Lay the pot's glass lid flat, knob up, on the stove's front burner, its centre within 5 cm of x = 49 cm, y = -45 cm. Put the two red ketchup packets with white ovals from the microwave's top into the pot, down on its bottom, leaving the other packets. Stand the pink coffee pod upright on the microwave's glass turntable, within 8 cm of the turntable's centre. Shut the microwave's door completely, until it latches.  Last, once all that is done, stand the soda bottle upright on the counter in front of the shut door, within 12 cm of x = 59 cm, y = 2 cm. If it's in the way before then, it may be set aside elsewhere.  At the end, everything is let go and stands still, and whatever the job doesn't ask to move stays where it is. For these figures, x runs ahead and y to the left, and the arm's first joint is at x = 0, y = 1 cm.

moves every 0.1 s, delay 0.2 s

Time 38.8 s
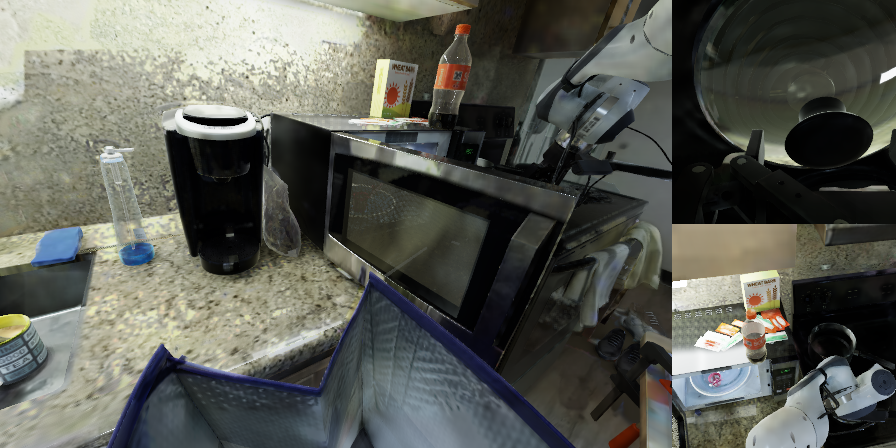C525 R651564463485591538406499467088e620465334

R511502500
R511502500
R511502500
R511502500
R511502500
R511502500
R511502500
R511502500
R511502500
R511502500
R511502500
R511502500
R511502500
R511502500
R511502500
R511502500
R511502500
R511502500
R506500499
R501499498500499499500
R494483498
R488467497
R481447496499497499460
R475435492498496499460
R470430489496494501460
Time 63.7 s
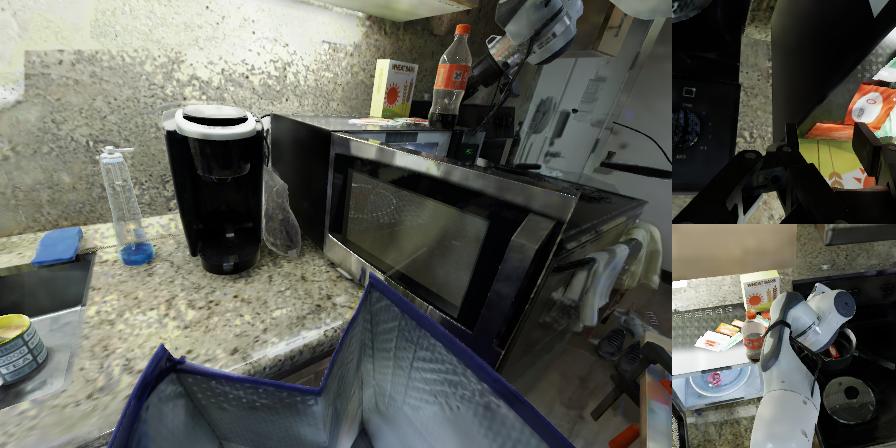C525 R577509484444572541438496422044e630463340

R487492496504499506500
R489493498504499506500
R491492499504500505500
R491492500503500505500
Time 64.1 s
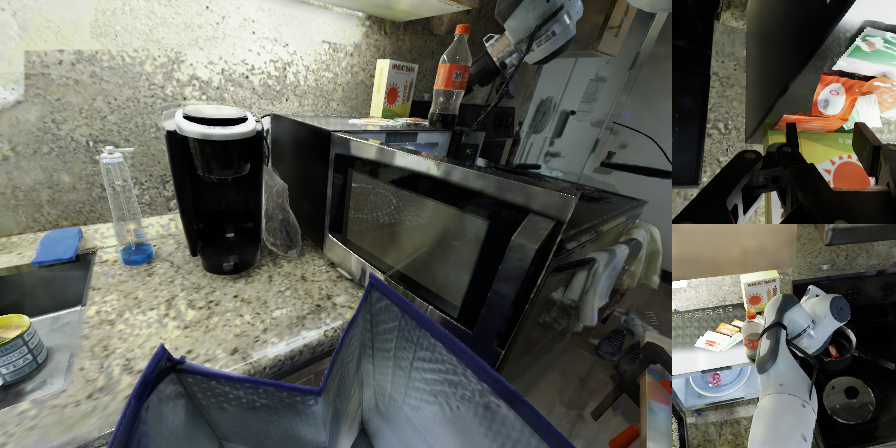C525 R572508481440569540441494420044e630461337

R490492500503500505500
R490492500503500505500
R490492500504500505500
R493492502504500504500
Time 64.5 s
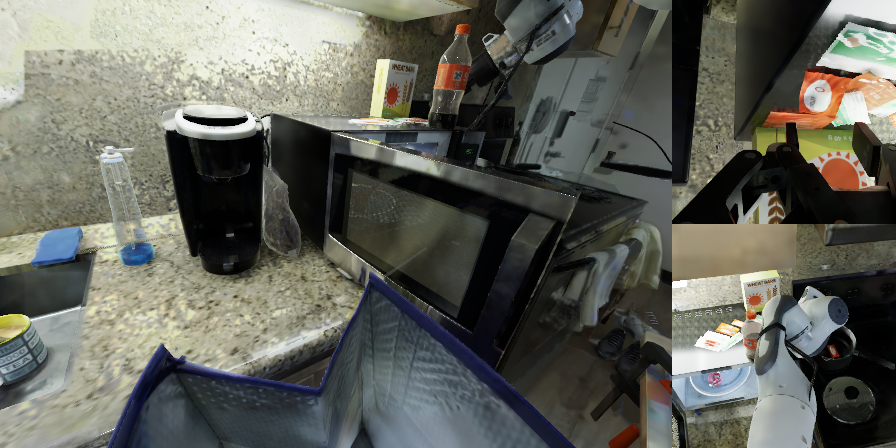C525 R570507479438568539442493419044e630460336

R495493503503501504500
R498493505503501504500
R499493506503501504500
R499493507503501503500
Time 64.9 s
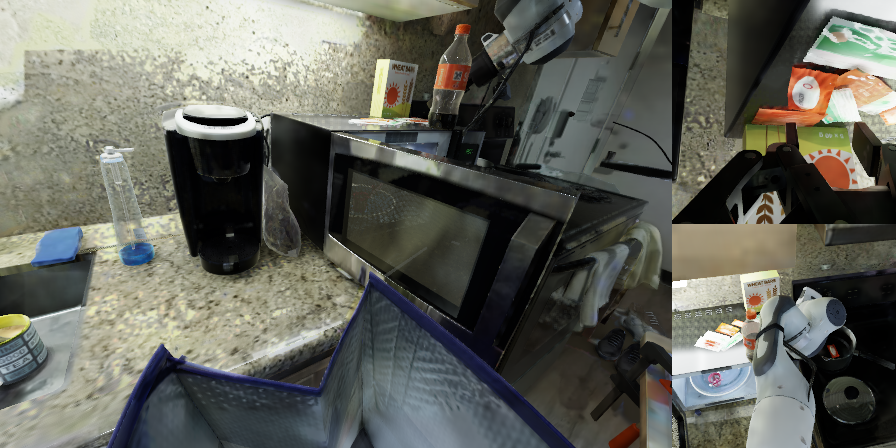C525 R568507478437567539443493418044e631460336

R499493507503502503500
R499495506502501502500
R499497504
R500498503
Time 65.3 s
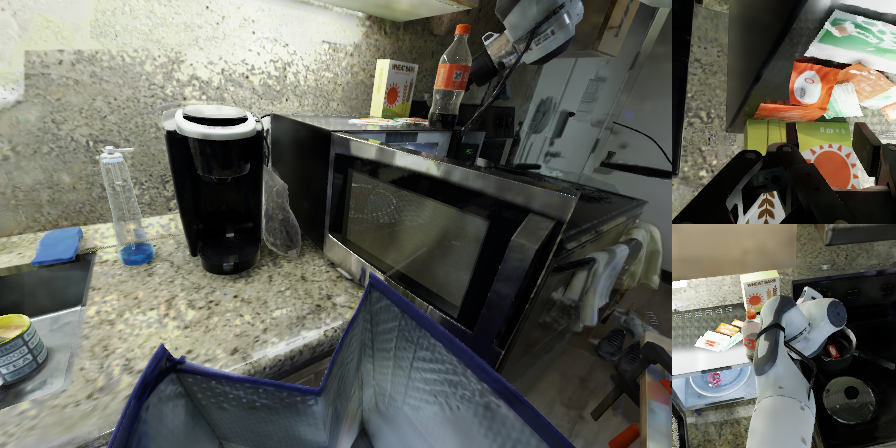C525 R568506479436565541442494419044e631459335

R501499503
R501499502
hold
hold
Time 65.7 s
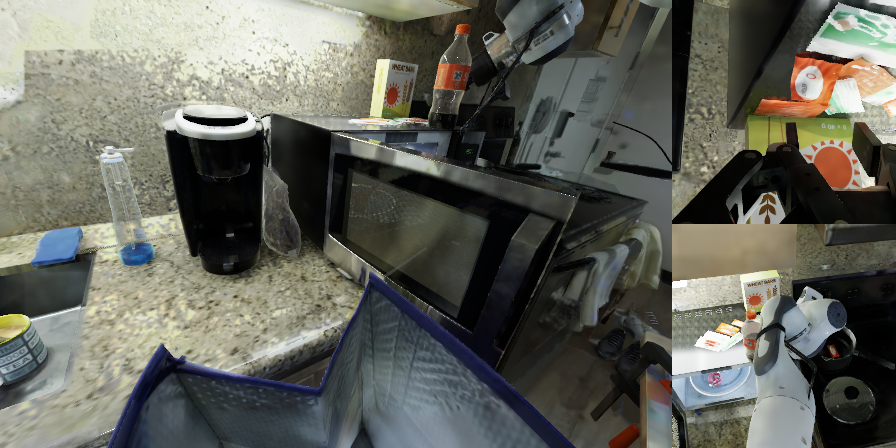C525 R568506479435565541442494419044e631459336

hold
hold
hold
hold
hold
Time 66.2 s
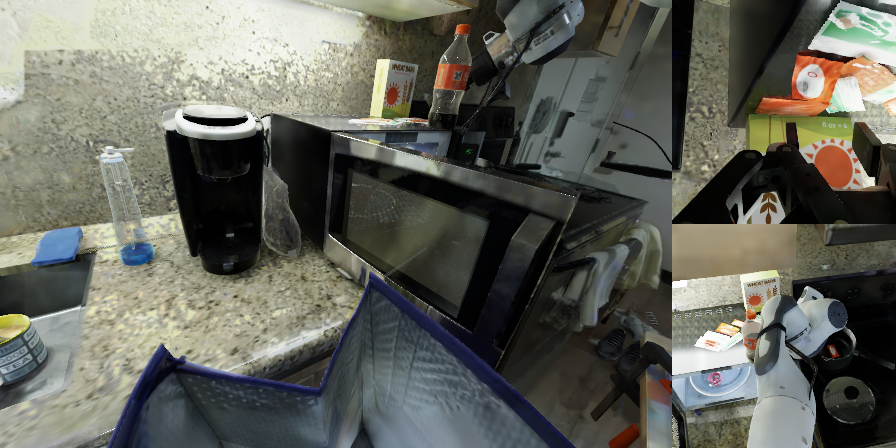C525 R568505479435564541442494419044e631460336

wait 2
R500505501
R499509501
R499516501
R500522501
R500525501
R501524501
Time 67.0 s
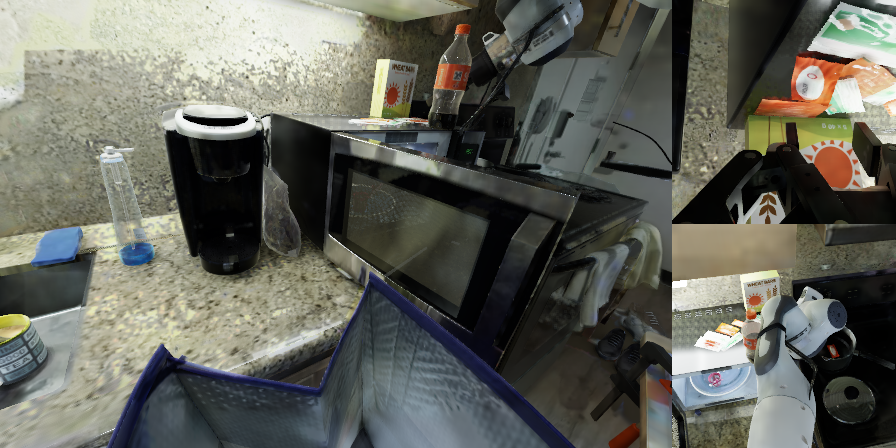C525 R568507479435564540443493418044e631460336

R501520501
R501514501
R501509501
R502506501
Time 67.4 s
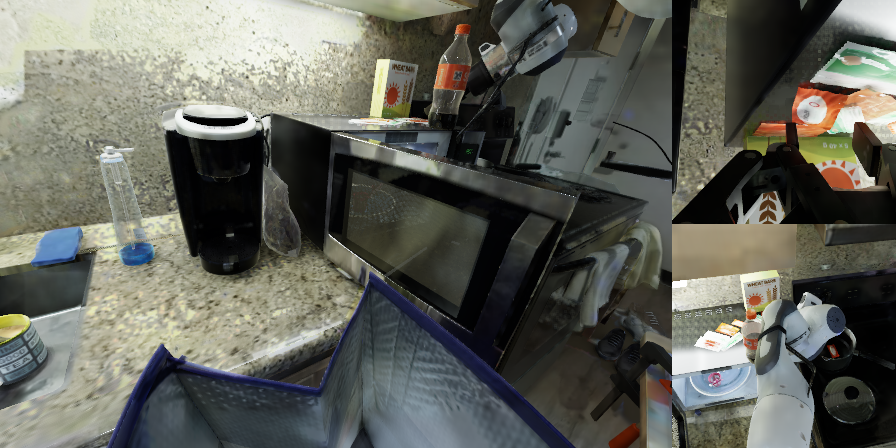C525 R567513479435565540443493418044e630461337

R502504501
R501504501
R500504500
R500504500
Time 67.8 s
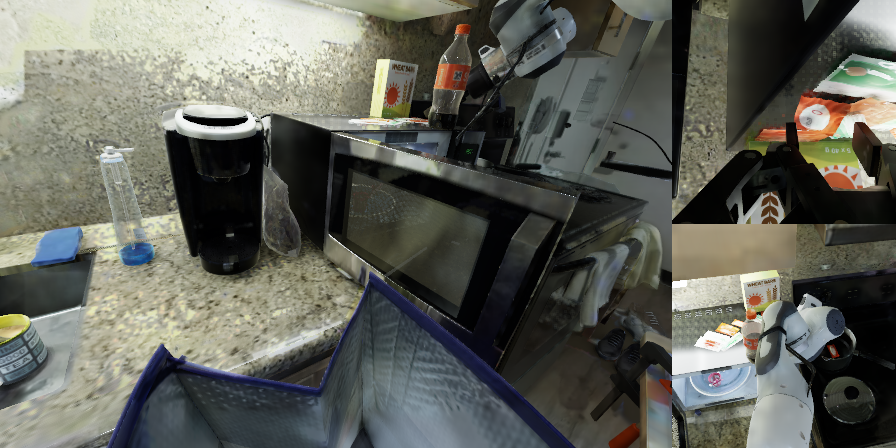C525 R568514479435565540443494418044e630461337

R499506500
R499508500
R499507500
R500506500
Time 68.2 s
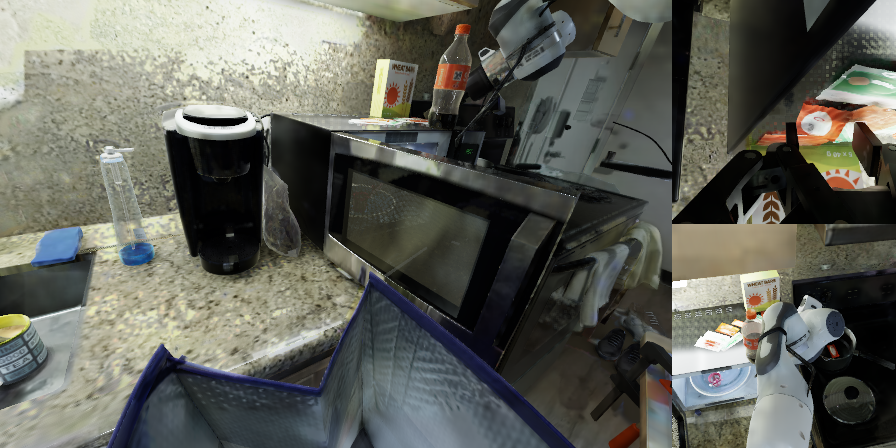C525 R568515479435564541442494419044e630461337

R500505500
R500504500
R500504500
R500504500
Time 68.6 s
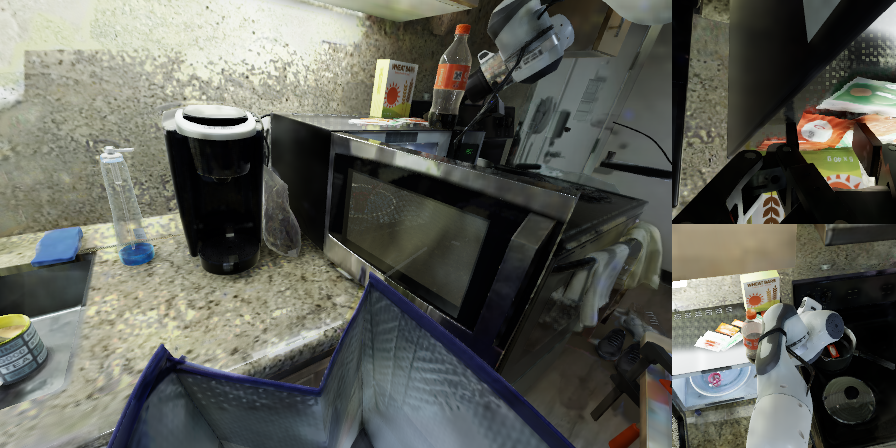C525 R568516479435564541442494419044e629461337

R500504500
R500504500
R500504500
R500504500
R500504500
R500503500
R500503500
R500503500
R500503500
R500503500
R500503500500500500460
R500503500500500500460
R501504500500500500460
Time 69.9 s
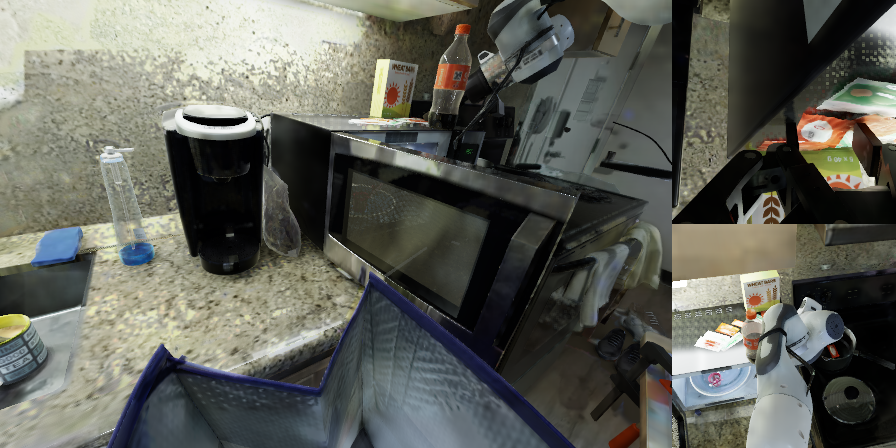C525 R568516479435564541442494419040e629461337

R502504500500500499470
R503504500500501499473
R503504500500501499473
R503504500500501499473
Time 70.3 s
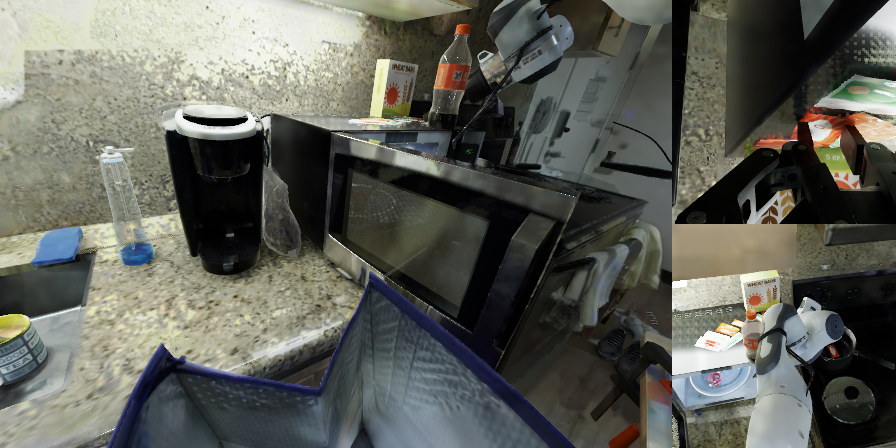C525 R567516479435564541442493418027e629461337

R503504500
R503504499
R503504499
R503504499
R504498498
R505492498
R507475496
R510458494
R511451493
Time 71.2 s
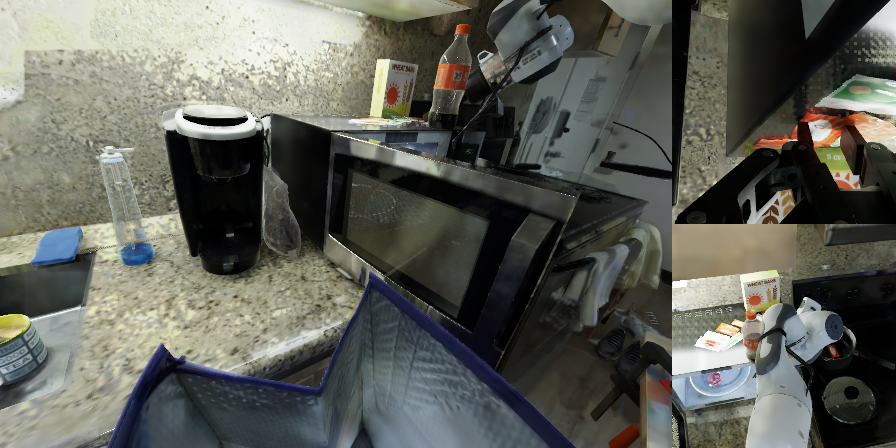C525 R567516480435564541442494419027e630461337

R509446491
R506455490
R504467490
R503477492
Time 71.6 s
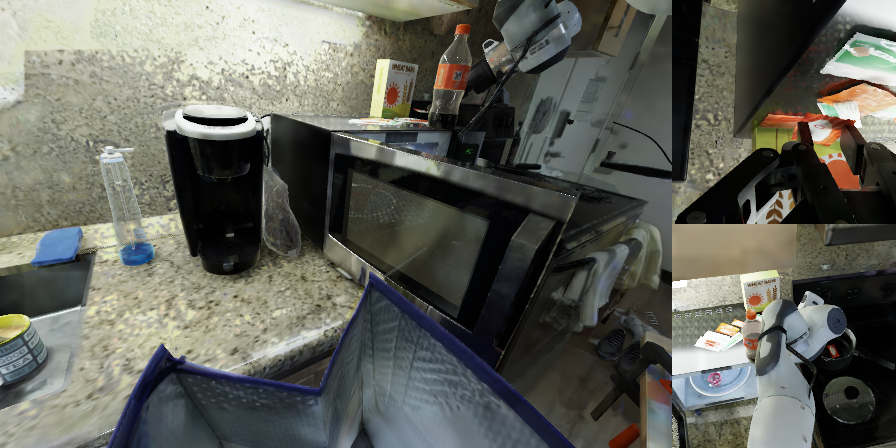C525 R569509480436564543442496419027e631460336

R502482493
R502483493
R502483493
R502483494
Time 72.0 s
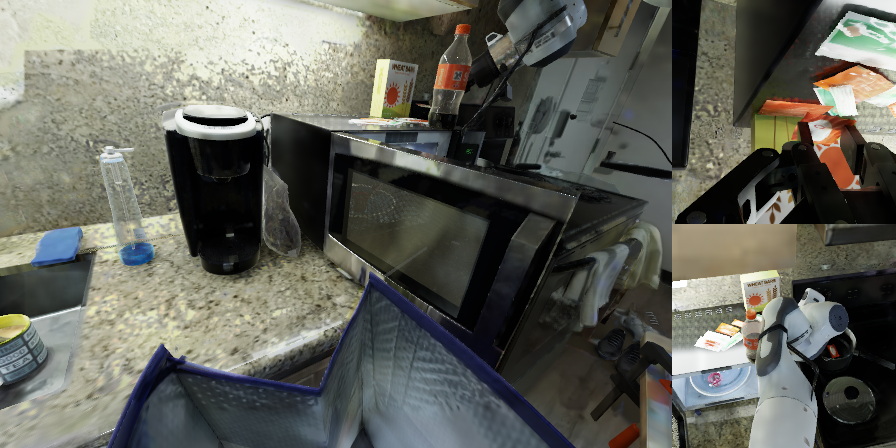C525 R570506479436564543442495419027e632458335

R502486495
R501492497
R501498499
R500502500
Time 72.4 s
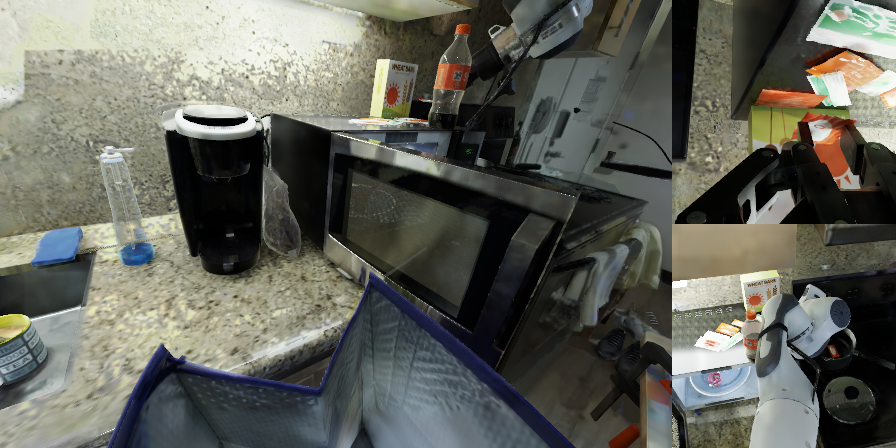C525 R570501478435564542442494419027e632458334

R499504500
R499504501
R500504501
R500503501
R500503501
R500502501
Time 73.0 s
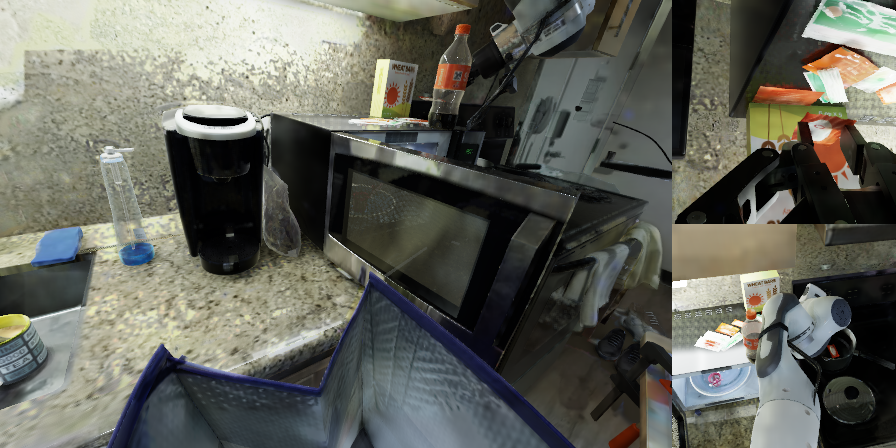C525 R570501477435564541442493419027e633457333

hold
hold
hold
hold
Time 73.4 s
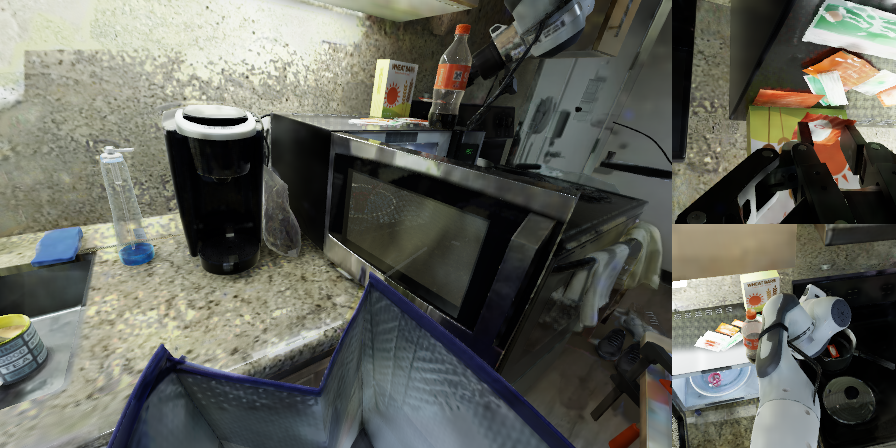C525 R570502477435564541442493419027e633458334

hold
R505502508500501499490e498504506
R520510524497504497490e495514518
R541523545494508494490e493528536
R564541564490511490490e493546556
R581560574485513487490e498563572
R588576573482514486490e506577579
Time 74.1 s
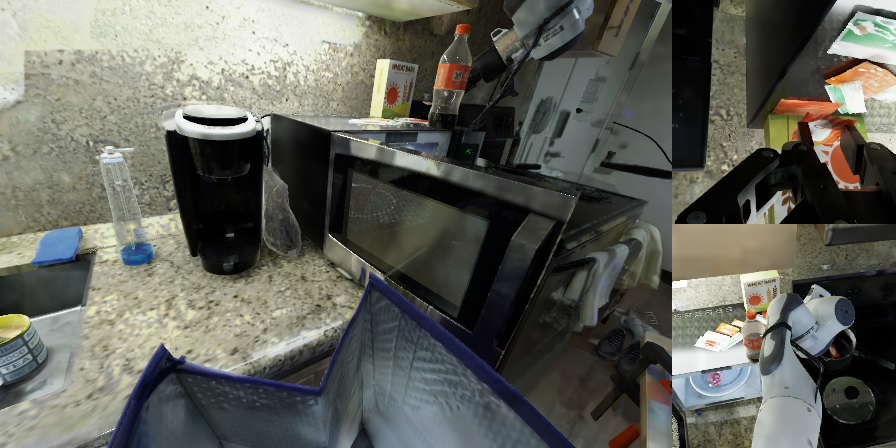C525 R579506484440568542437493423027e633462340

R585584563481514485490e514583577
R571581548483512486490e519579566
R547562532487508489490e518564549
R522535519492504493490e514544531
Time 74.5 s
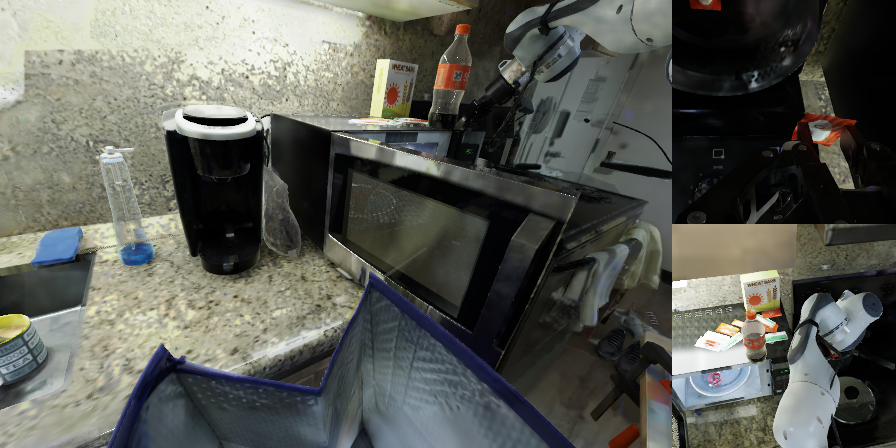C525 R608529501456582536425488435027e634477356

R506512510496501496490
R499497505
R500492503
R502492502
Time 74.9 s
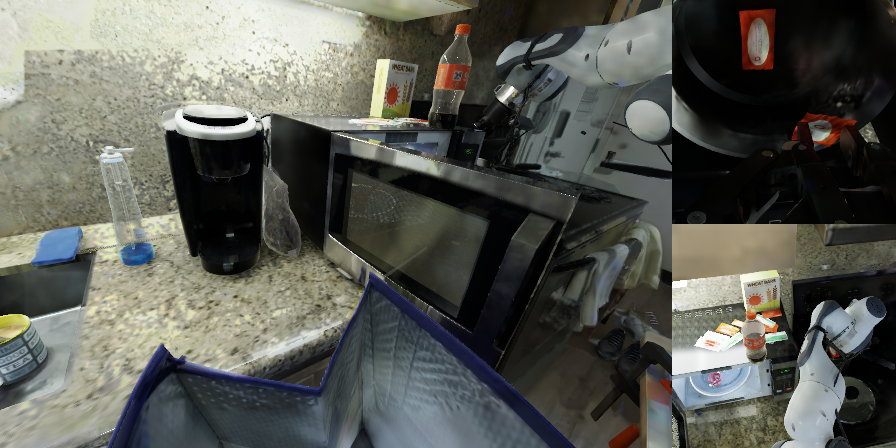C525 R613540506462586533422489438027e636488364

R505495502
R505497502
R503500502
hold
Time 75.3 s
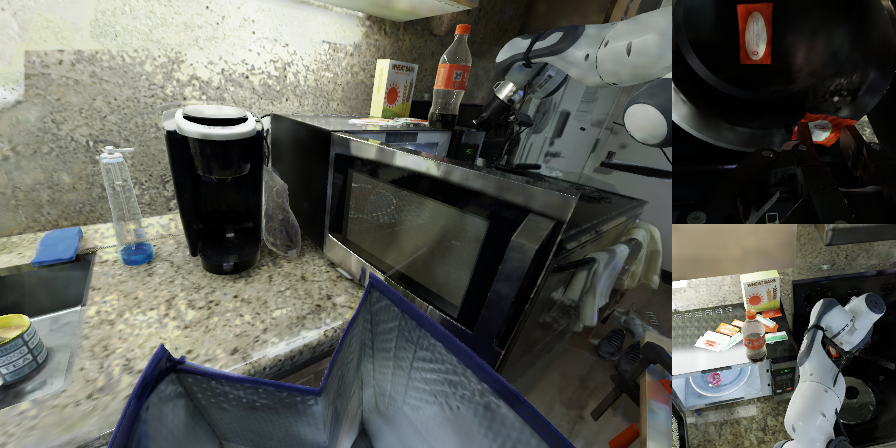C525 R613538506462587532422489438027e637489365

R498501500
R497500500
R498499499
R499498499
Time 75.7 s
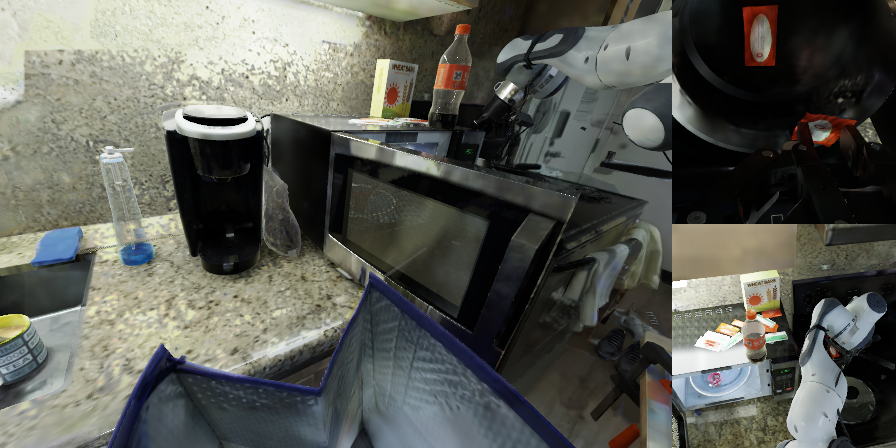C525 R613538506462587531422489438027e638490366

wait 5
R499505500
R499511501
R497526503
R496540505
R494539506
R493544508
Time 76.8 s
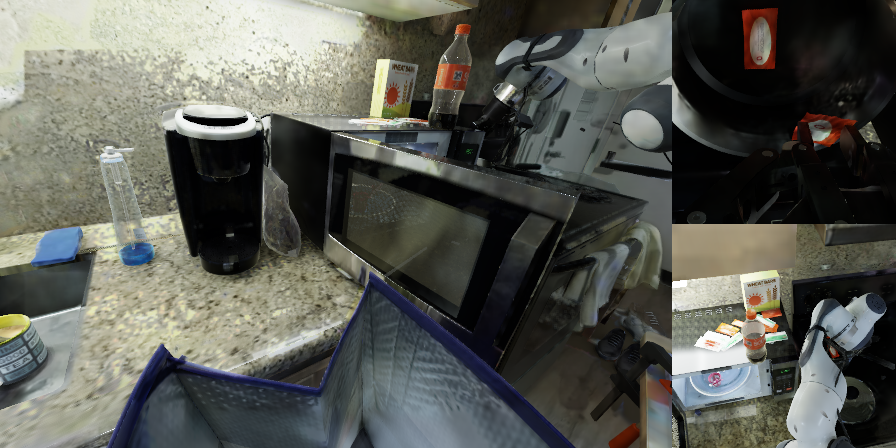C525 R614542506463588530422488438027e638492366

R492545509
R492537509503499502490
R493537508503499502490
R494536508503499503490
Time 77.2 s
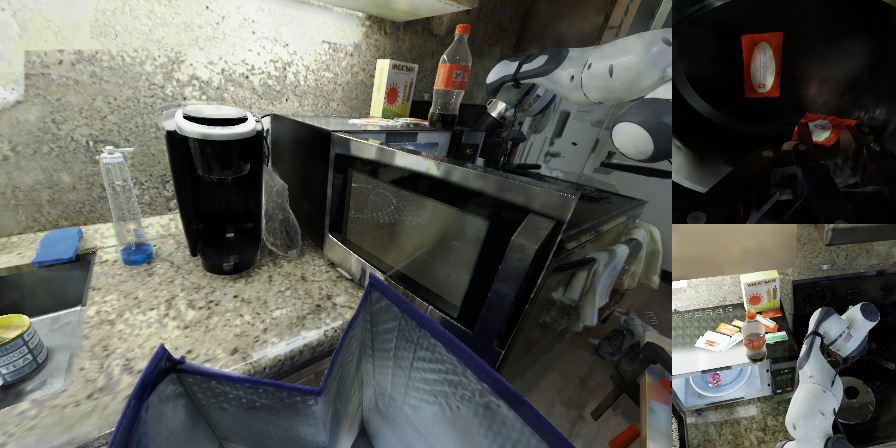C525 R613555507464589530421489439027e636496367

R495529507503499503490
R496524506503499503490
R497514505503499503490
R497507505503499503490
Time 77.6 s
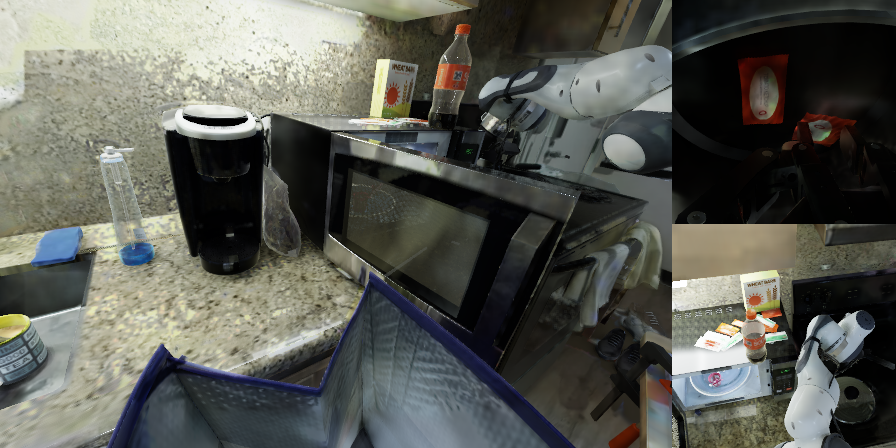C525 R612564508464589530421489439026e636499368

R497503504503499503518
R497502504503499503518
R497502504503499503518
R497502504503499503510
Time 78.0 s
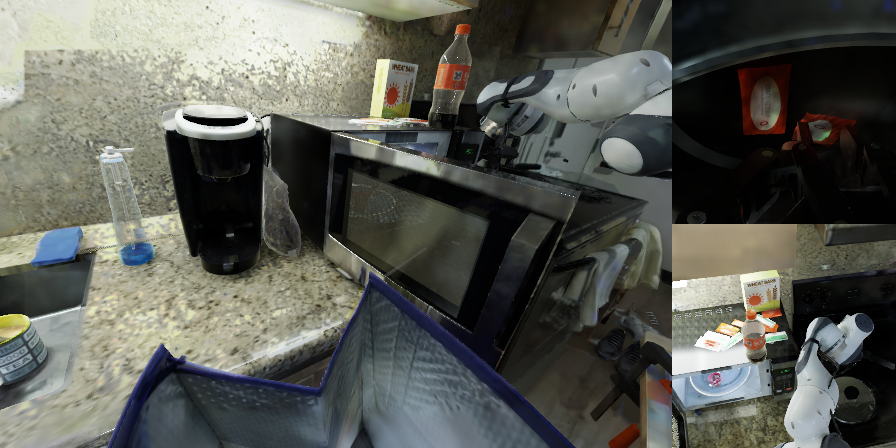C525 R612565508464589530421489439034e635500369

R498502503502499502500
R499502502
hold
hold
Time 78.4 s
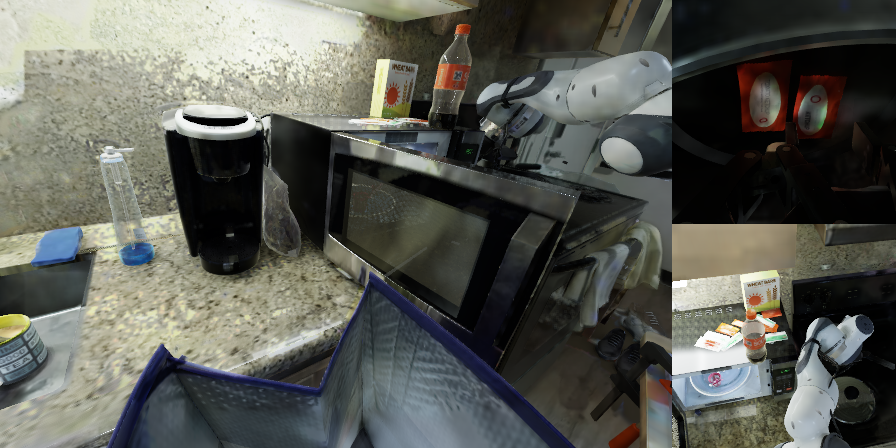C525 R611566509463587531422489439044e635501369

hold
hold
hold
hold
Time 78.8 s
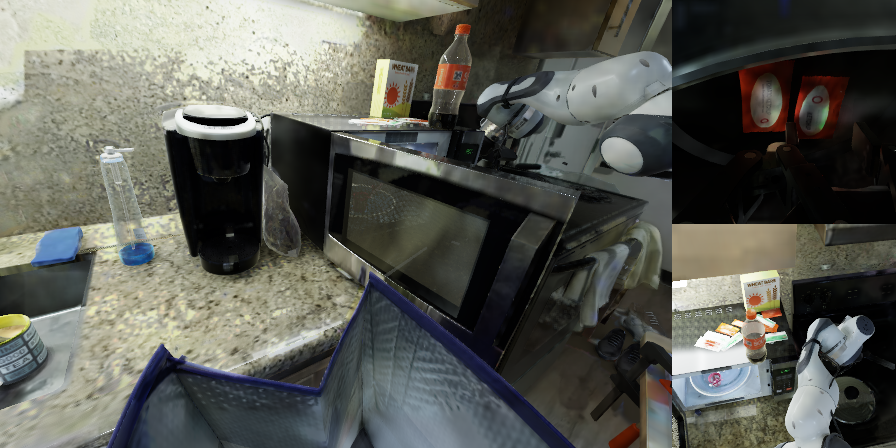C525 R611566509462587532422488438044e636500369

R500492499
R501485498
R503466496
R504449494
R507435491
R509429487
R510440486497501498500
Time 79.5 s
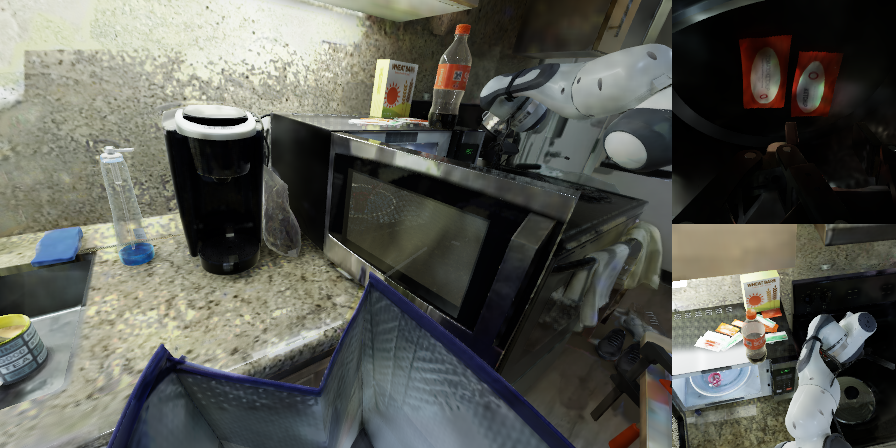C525 R611555510460585534423489438044e636497368

R509454486496501497500
R508476488496501497500
R506492491495502497500
R506501493495502496500
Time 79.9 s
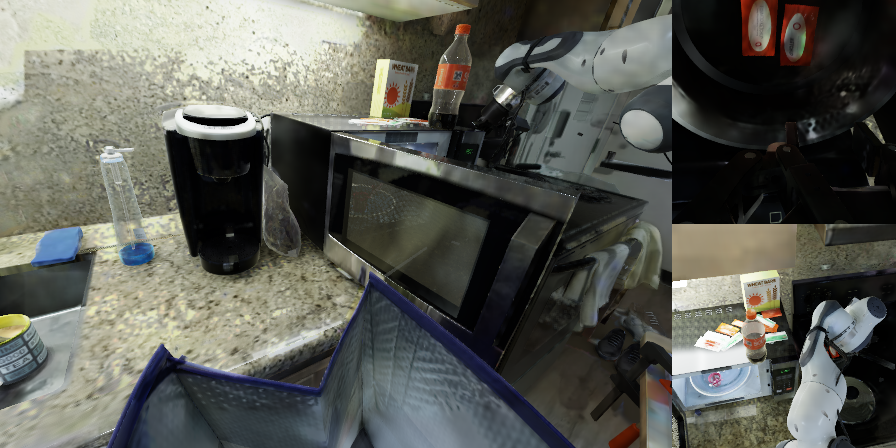C525 R612539508459584534424489437044e638491366

R506504493495502496500
R507503494496502496500
R506503495496502496500
R505501496497502497500
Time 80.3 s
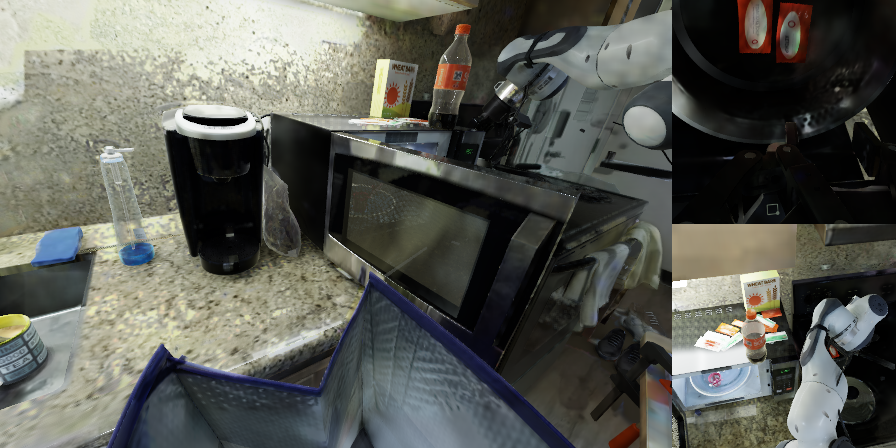C525 R612538507459585533423488437044e638490365

R503500498498501498500
hold
hold
R500502501
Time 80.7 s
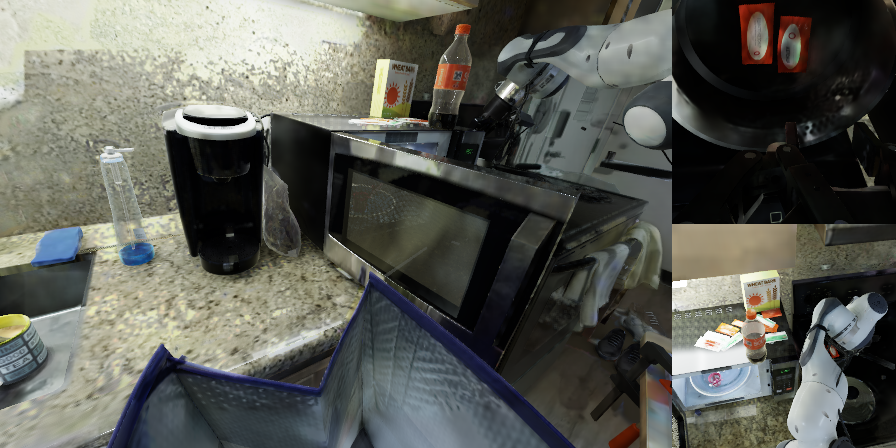C525 R613537506461587531422488438044e638490365

R500502501
R500502501
hold
hold
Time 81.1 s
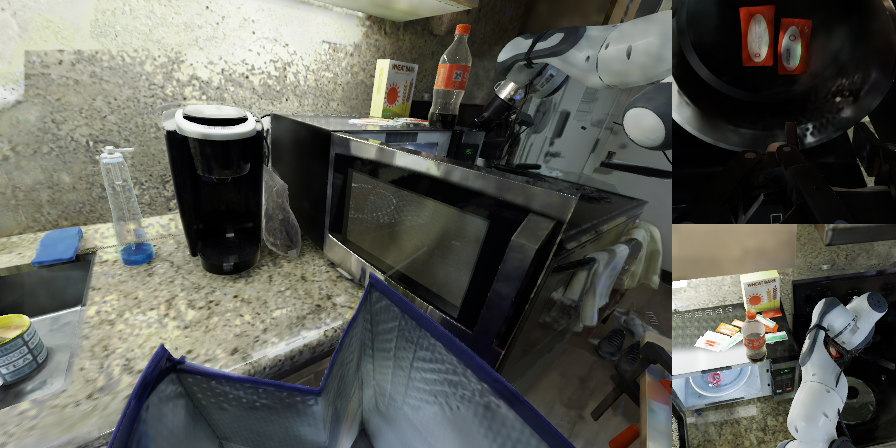C525 R613538506462587531422488438044e638490366

hold
hold
R506489492501500500460
R512479483501500500460
R512476468501500500460
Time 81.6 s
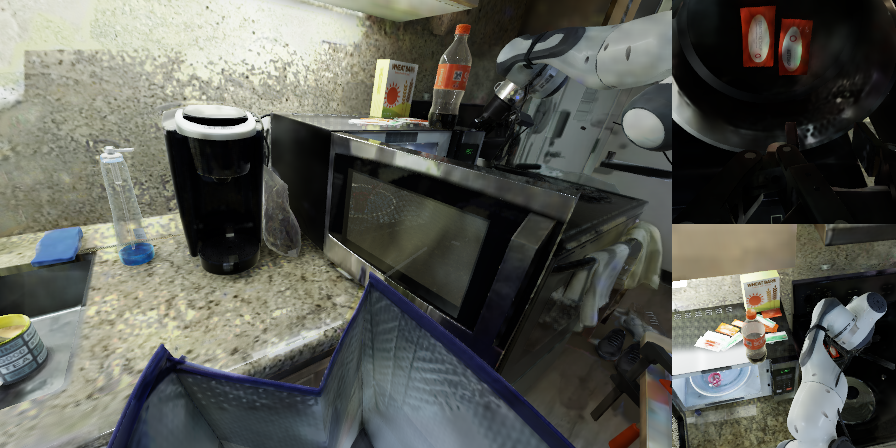C525 R614538506462587531422488439040e638489365

R509477453501500500470
R506481442501500500480
R501491448501499501490
R499498443
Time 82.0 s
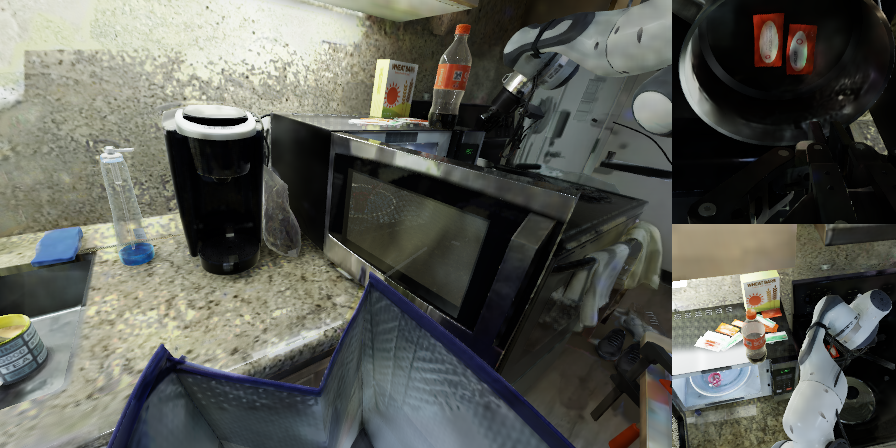C525 R618530501466588534420492440000e635481359

R501503440500499502500
R503504436501499501500
R500504443
R498504439
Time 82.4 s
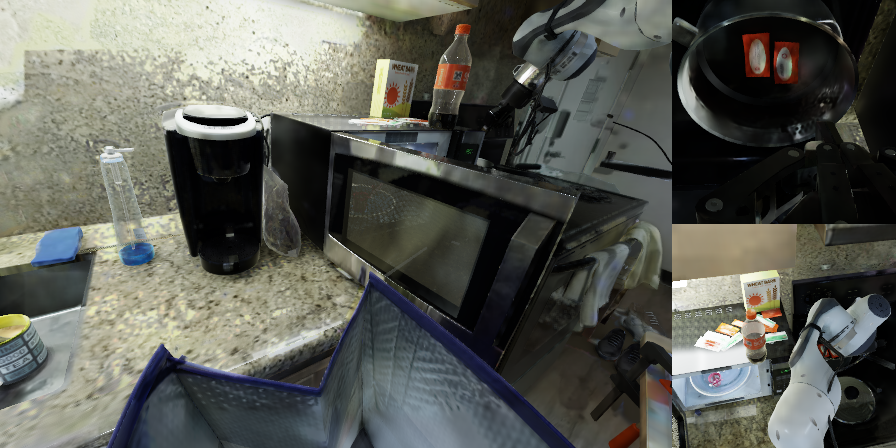C525 R619527492467588536419494441000e631470349

R498505436500498502500
R500505432
R496507440500498502500
R494508437499498503500
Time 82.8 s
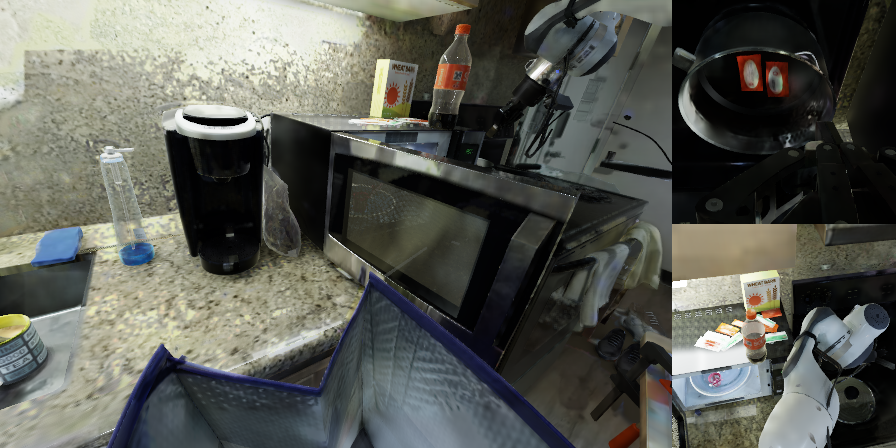C525 R621524479471587538418498442000e632459335

R494509436499498503500
R494509431499498503500
R489511439499497504500
R482514438498495507500
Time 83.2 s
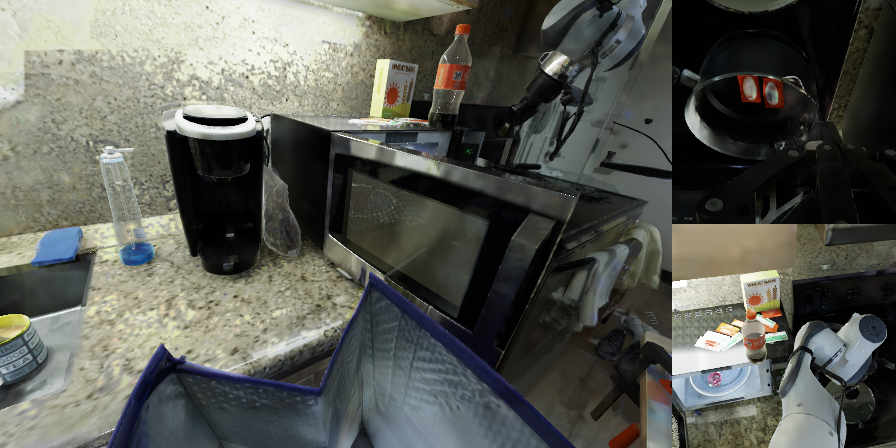C525 R624521468476588542417504444000e641450323

R478517448497494509500
R475514444498494508500
R471509440499494507500
R466505435500494506500
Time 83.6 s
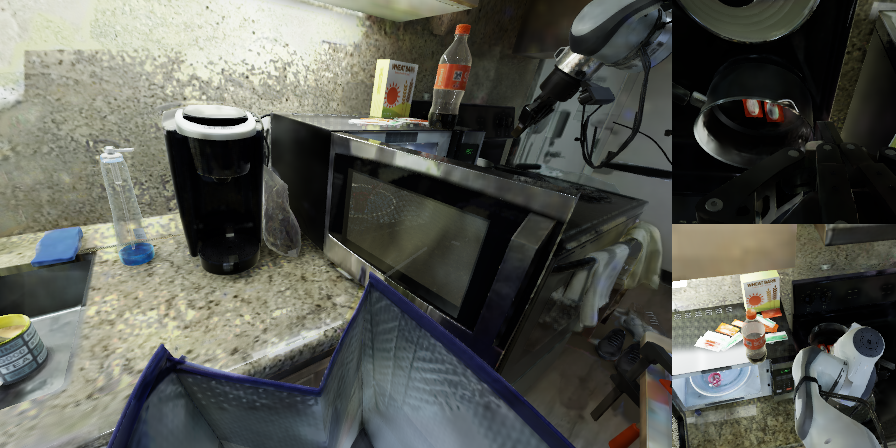C525 R626521458477588542416504446000e658445315

R463501433501493506500
R462500433501493505500
R459500435501493504500
R457501437501493503500
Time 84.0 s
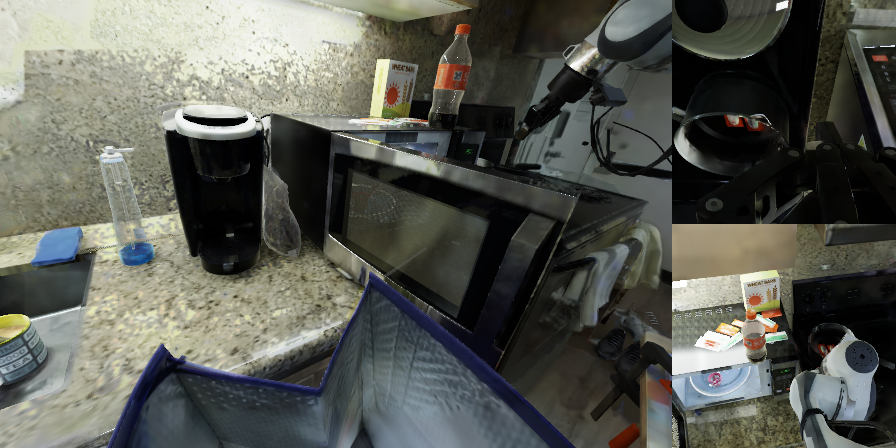C525 R621520444475588541416502445000e674444308

R455502438501493502500
R464505450501494502500
R464505451500494501500
R464505450500493501500
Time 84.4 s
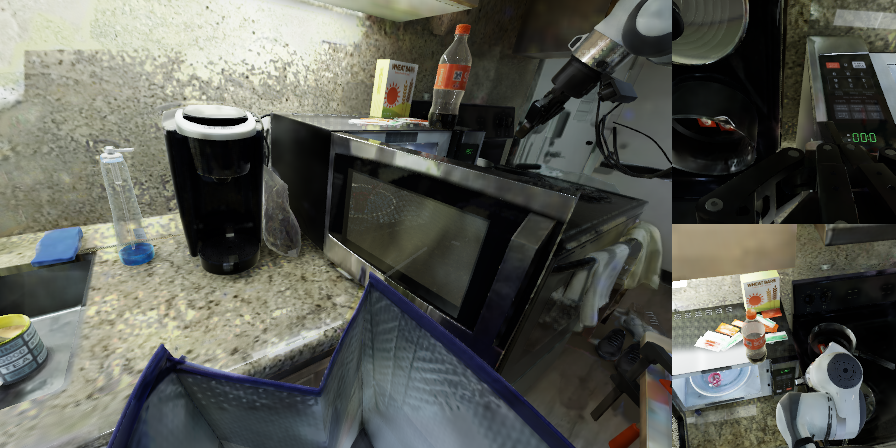C525 R612518432472587541417500444000e680445301

R460504446500493501500
R466505452500493500500
R467505450500494500500
R467504449500494500500
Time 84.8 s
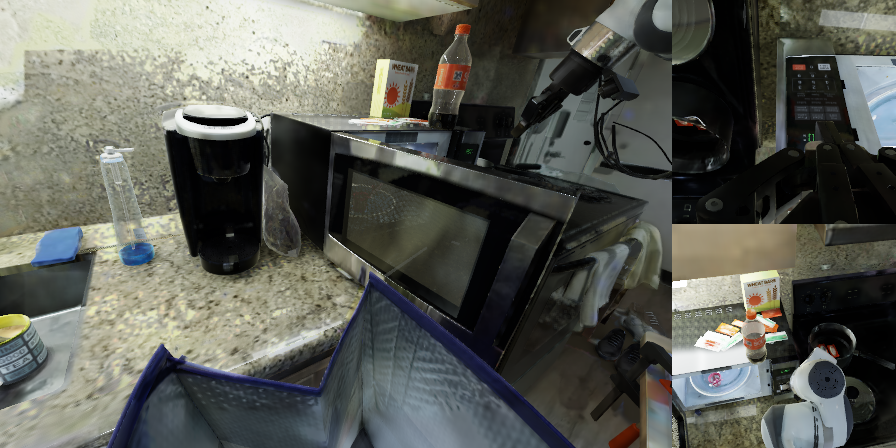C525 R603517424470587540419499442000e682445297

R464504445500494499500
R470505451500494499500
R470505450500494499500
R471506449500494498500
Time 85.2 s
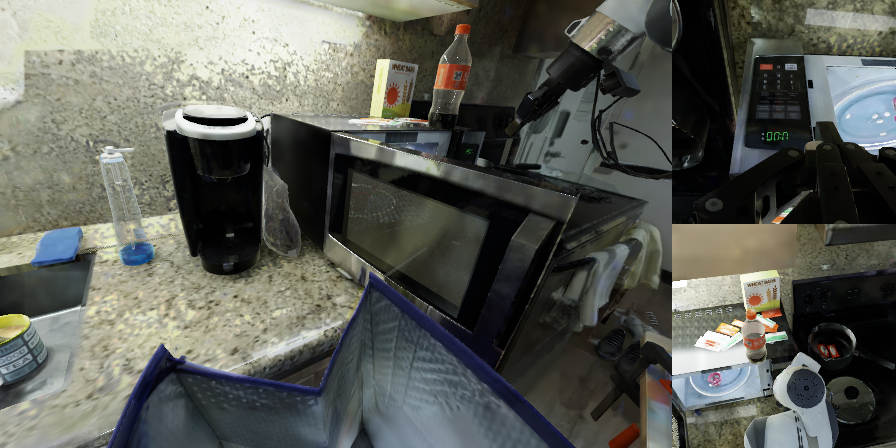C525 R594515415469586540420499441000e683445294

R468505445500494498500
R474506451500494498500
R474506450500494498500
R474506450500494498500
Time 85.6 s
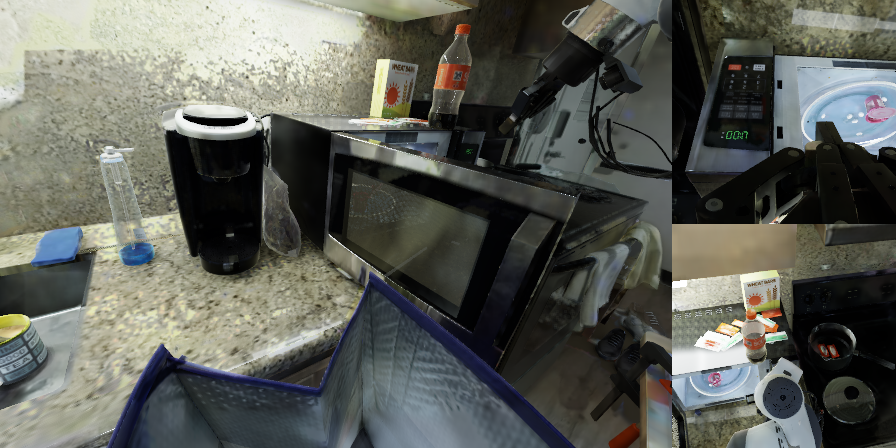C525 R585514406468586540421499439000e683445291

R471505446500494498500
R476506452500494498500
R475506451499494497500
R474506450499495497500
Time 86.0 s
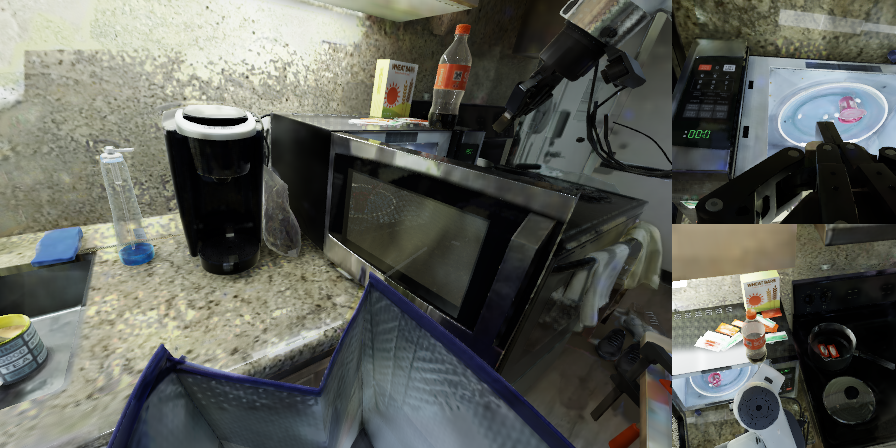C525 R579512398467586539422498438000e683445289

R470505446499494498500
R475506452499495498500
R474506451499494498500
R473505449499494498500
